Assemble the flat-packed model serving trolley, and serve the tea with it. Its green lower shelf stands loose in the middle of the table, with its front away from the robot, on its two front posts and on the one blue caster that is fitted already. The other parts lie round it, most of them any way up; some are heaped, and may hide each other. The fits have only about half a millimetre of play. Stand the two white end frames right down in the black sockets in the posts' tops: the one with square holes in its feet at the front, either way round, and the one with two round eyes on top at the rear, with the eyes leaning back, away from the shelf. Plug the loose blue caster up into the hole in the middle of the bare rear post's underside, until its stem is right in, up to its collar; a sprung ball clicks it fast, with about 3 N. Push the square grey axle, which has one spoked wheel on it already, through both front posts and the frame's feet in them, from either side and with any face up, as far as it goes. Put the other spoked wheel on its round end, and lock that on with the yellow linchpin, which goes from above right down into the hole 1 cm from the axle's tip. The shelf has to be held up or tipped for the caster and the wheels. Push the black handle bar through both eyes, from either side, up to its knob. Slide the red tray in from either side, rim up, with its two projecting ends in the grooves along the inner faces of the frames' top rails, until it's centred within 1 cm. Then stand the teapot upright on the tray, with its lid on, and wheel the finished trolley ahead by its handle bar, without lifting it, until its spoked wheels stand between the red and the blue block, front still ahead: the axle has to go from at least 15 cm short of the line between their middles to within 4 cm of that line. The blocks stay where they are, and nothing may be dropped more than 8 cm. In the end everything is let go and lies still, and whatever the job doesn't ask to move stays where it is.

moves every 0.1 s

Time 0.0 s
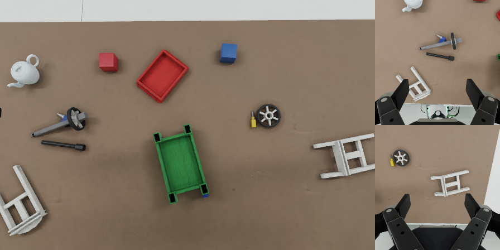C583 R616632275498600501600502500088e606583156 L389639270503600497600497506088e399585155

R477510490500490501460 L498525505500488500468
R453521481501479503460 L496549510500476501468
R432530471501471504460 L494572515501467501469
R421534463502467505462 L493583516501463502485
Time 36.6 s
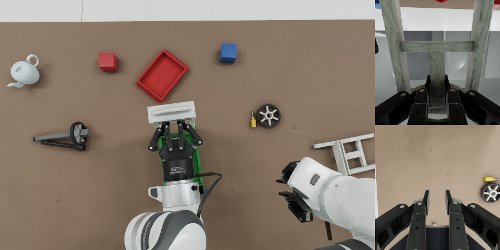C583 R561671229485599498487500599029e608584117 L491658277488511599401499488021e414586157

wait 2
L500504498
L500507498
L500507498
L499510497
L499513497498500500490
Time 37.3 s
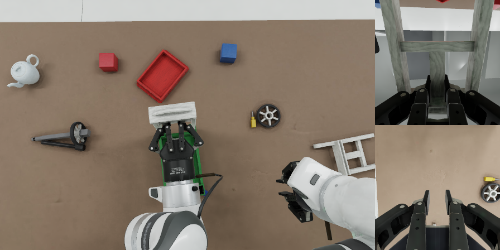C583 R561671229485599498487500599029e608584117 L491658277489510599401500489021e414586157

L499513497
L499511497
L500510498
L500509498
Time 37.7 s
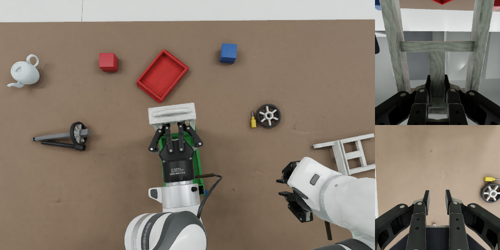C583 R561671229485599498487500599029e608584117 L491659276489511599401500489021e414586157

L500509499
L500509499
L500508499
L501509499
L501510499
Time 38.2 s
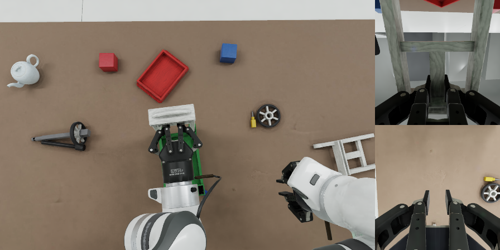C583 R561671229485599498487500599029e608584117 L491661276489512599401499489021e414586157

L501510500
L501509500
L501507499
L501508499
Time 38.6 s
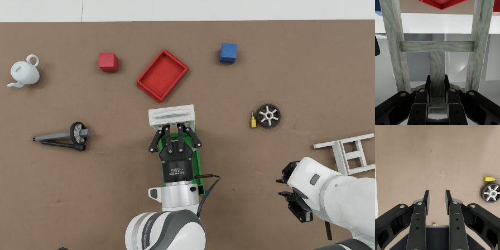C583 R561671229485599498487500599029e608584117 L491663276489512599401500489021e414587159

L499507498500501500490
L496507496500503500490
L496507499500504500490
L495508503500504500490
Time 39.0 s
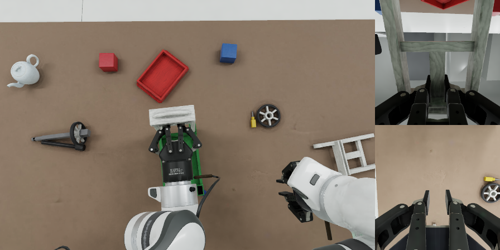C583 R561671229485599498487500599029e608584117 L491664276491511599400501491021e413587160

L495507504499503501490
L498505503499499501490
L501502502500495502490
L504502502500493502490
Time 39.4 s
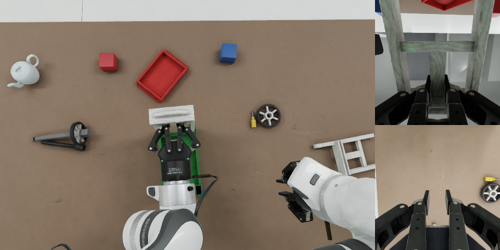C583 R561671229485599498487500599029e608584117 L491665276492510599400501492021e413587161

L506502500499492502490
L507504499497492502490
L506504498496492502490
L503504499496493501490
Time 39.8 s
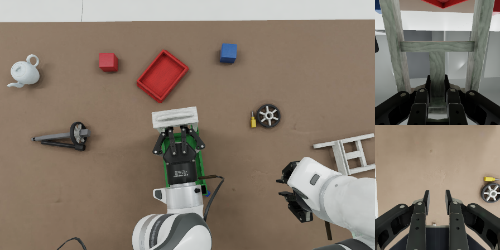C583 R561671229485599498487500599029e608584117 L493664275488508599401500488021e413589166

L500504497496496501490
L497503496496499501490
L495503494496501501490
L492502494496503501490
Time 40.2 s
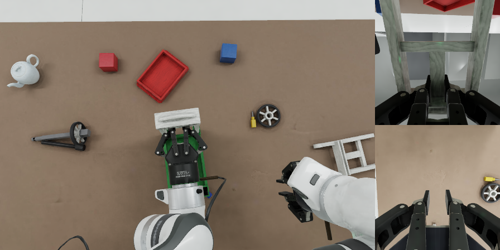C583 R561671229485599498487500599029e608584117 L494666274489511599401500489021e413589166

L487499494498504501490
L483496493500504501490
L483495495501500501490
L484495498502497502490
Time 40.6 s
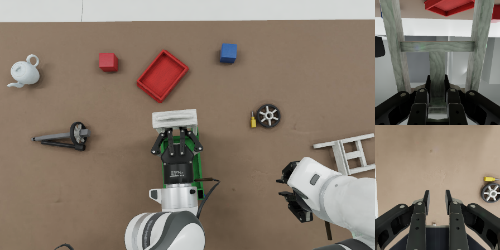C583 R561671229485599498487500599029e608584117 L492667274493513599400501493021e413587161

L487495501502494503490
L492496504501493502490
L496498505501492502490
L501501505499493502490
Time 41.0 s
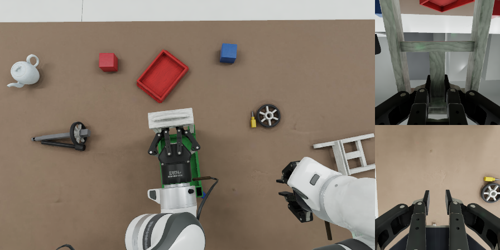C583 R561671229485599498487500599029e608584117 L490666274490510599401501490021e413588161

L503504502498496502490
L503505501497499501490
L501505502
L501507502
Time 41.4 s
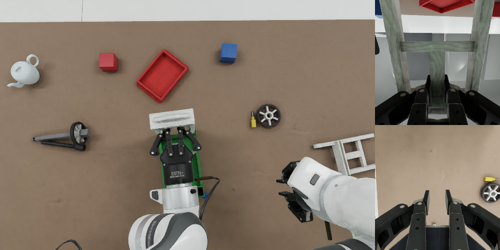C583 R561671229485599498487500599029e608584117 L490667274489510599401500489021e413588164

L502508502
L502511503
L502513503
L502512503
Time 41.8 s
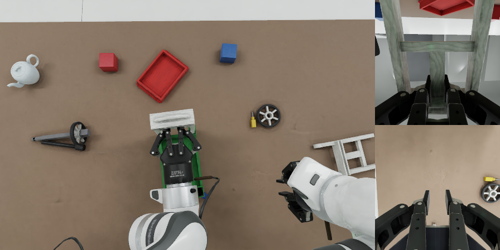C583 R561671229485599498487500599029e608584117 L490669274489512599401500489021e413589165

L502513503
L502512502
L502511502
L501511502
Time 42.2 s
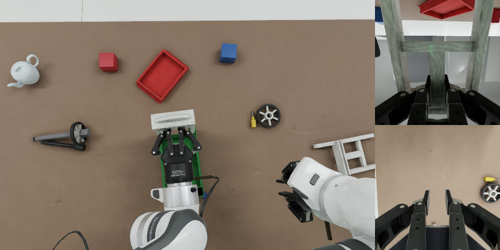C583 R561671229485599498487500599029e608584117 L491672274489512599401500489021e412590168

L501511501
L501510501
L500511501
L500511501
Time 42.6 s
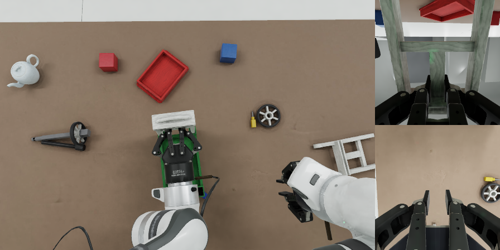C583 R561671229485599498487500599029e608584117 L491674274489512599401500489021e412591170

L500511501
L500512500
L500513500
L500512500
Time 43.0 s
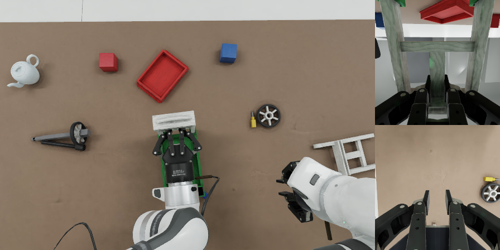C583 R561671229485599498487500599029e608584117 L491676274489512599401500489021e412592172

L500513500
L500513500
L500512500
L499512500
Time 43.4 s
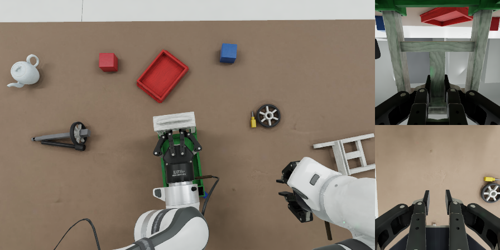C583 R561671229485599498487500599029e608584117 L491679274489512599401500489021e413593174

L499513500
L499512500
L499512500
L499512500
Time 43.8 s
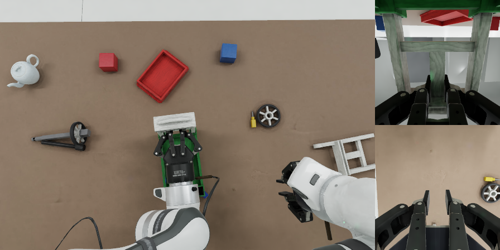C583 R561671229485599498487500599029e608584117 L491679274489511599401500489021e413594175

L499512500
L499512500
L499512500
L499512500
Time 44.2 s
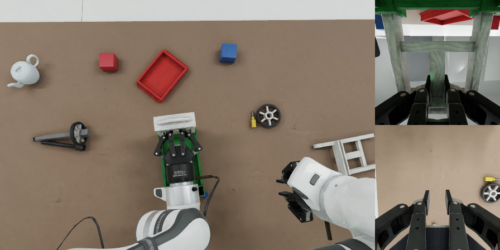C583 R561671229485599498487500599029e608584117 L491679274489510599401500489021e413594176

L499512500
L499512500
L499512500
L499506500499500500490
L500500500
L500500500500500500515
L500500500500500500515
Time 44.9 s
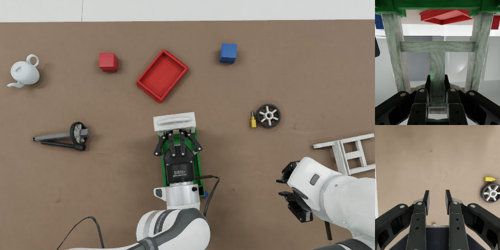C583 R561671229485599498487500599029e608584117 L491679274489510599401500489024e413594176

L500500500500500500515
L500500500500500500509
hold
L500497500
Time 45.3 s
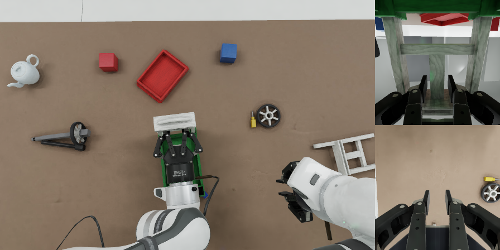C583 R561671229485599498487500599029e608584117 L491680274489510599401500489036e413594176

L500497500
L500497500
L500497500
L500497500
L500497500
L501496489
L502495478
L504493459
L502491441
L494483428499495500500
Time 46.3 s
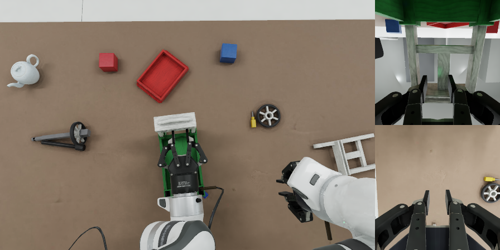C583 R561671229485599498487500599029e608584117 L495680264490512599400501490036e415592171

L487476422498491499500
L465459447493480495512
L447446473488471492512
L432443502484464489512
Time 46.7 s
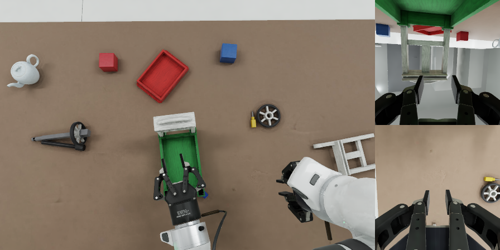C583 R561671229485599498487500599029e608584117 L490675248476523594403504474048e419586150

L428443519482460487500
L430463526479459484500
L432490528474459482500
R483506509500514500500 L433520529470458481500
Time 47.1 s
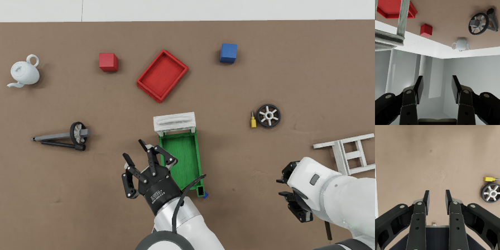C583 R561671229485599499489500599029e607584118 L464656255441542569428510432048e420585135

R466512519500529500500 L435539529467457480500
R450517527499540499500 L442558527466458478500
R440522531498544499500 L448569526466459477500
R438523536496546500500 L455579523469461477500
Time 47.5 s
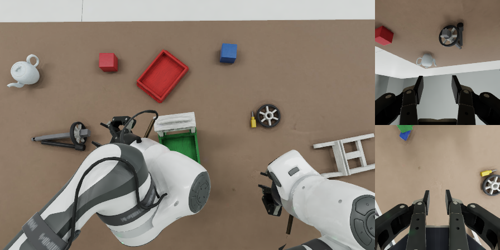C583 R548675234487599506528497596029e603583122 L441667264429565527464499407048e412588160

R439521541496547500500 L461583519472463478500
R441520545496547500500 L468582514475466480500
R441520547496547500500 L471577510477469482500
R440520547496547501500 L477566502482477485500
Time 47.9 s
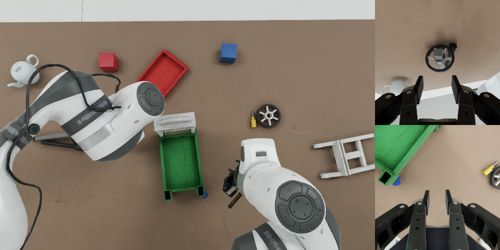C583 R531681242493599511571498570029e596582137 L425690270437577490495482402048e403599184

R439520547496547501500 L481557495487484488500
R438521546496547502500 L494535491492490491500
R438523546496546502500 L504517490495494493500
R451532539496535502500 L511504491497497494500
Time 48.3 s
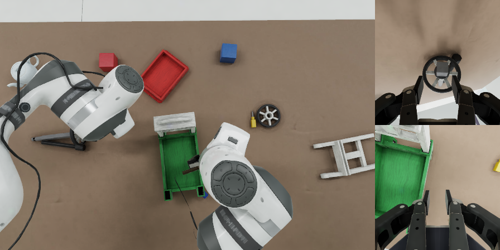C583 R517686251498599514594498534029e591584155 L419702270442578478503476403048e399605191

R464540532495525502500 L513500492497498494500
R479532522495514501500 L513500493497498495500
R489519516496507501500 L512500493497498495500
R494505513498503501500 L509499495498499496500
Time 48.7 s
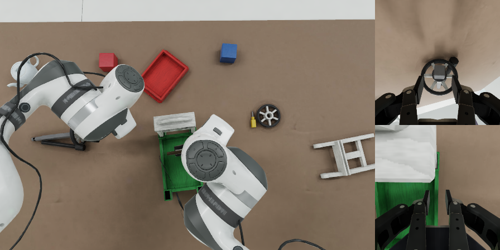C583 R508697256499599510599500514029e588590170 L421702269444580477504475403048e399605191

R497497511 L505499497499499497500
R499496509 L502500498
R499497508 L499500499
R500499507 L498500500
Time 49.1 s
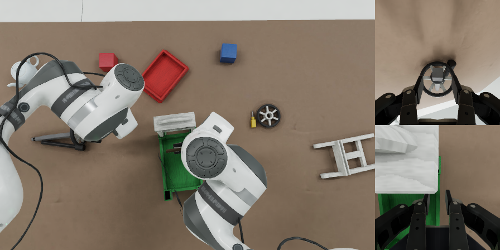C583 R507695258498599511599501513029e588590171 L422702269446580476504474404048e399605191

R501501505 L498500500
R501503503
R500503501
R500502500
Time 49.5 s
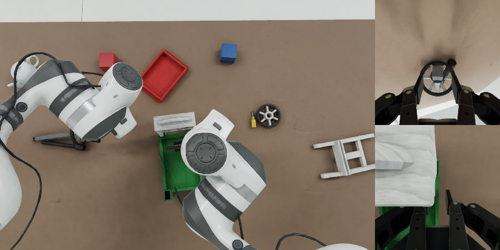C583 R508696259498600510599500513029e588590172 L422702269446581476505474404048e398605191

hold
hold
hold
hold
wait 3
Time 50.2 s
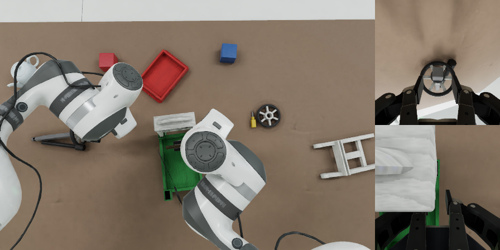C583 R507696259498600509599500513029e587591173 L422702269446581476504474404048e398605191

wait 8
R501509500 L494507497
R501518501 L489514495
R501526502 L485520493
R500532503 L483521493
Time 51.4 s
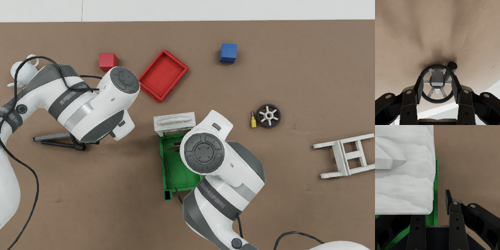C583 R508698259500600509599499513029e587591173 L420706267447581475504473404048e397605191

R497531504 L486517495
R496527505 L489512497
R496520505 L493505499
R496514505 L496500501502501502500
